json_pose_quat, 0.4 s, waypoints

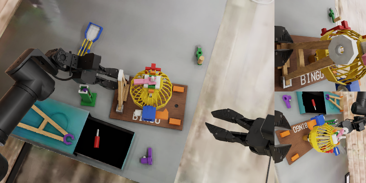R 354 -184 181, 44 69 -57, 84 -54 0, 34. L 524 98 72, 2 -72 -69, -96 18 -21, 14. Camera 154 42 1013, 33 0 -94, -1 -100 0
{"right": {"position": [0.354, -0.184, 0.181], "rotation": [0.224, -0.778, -0.424, -0.406], "gripper": 0.034}, "left": {"position": [0.524, 0.098, 0.072], "rotation": [0.229, 0.558, -0.732, 0.317], "gripper": 0.014}}

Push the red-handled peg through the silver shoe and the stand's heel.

{"left": {"position": [0.523, 0.098, 0.071], "rotation": [0.231, 0.560, -0.730, 0.318], "gripper": 0.035}}
